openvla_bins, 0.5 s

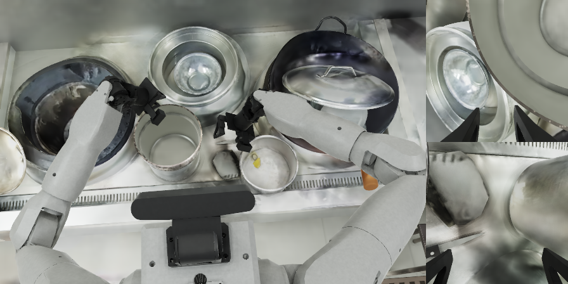R 47 -16 1315, -48 51 71, -87 -18 -46, 87. L -173 -137 1239, 50 2 87, -64 69 35, 33. Camera 1336, -1 -39 -92

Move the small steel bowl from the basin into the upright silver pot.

125 150 155 107 180 75 250 136 87 186 105 125 148 79
